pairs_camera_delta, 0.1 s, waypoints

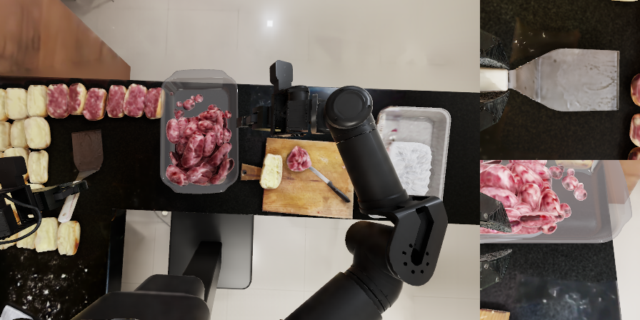R 15 -112 666, -42 -5 90, 90 1 43, 23. L -542 80 704, -3 -19 98, 99 -13 0, 28. Camera 803, 0 -5 -100

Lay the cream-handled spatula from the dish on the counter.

R: position x=+0 y=-1 z=+1 rotation rx=+0.3 ry=+0.0 rz=-0.1 grip=+1 | L: position x=+0 y=+1 z=+12 rotation rx=+0.0 ry=+0.0 rz=+0.0 grip=-28
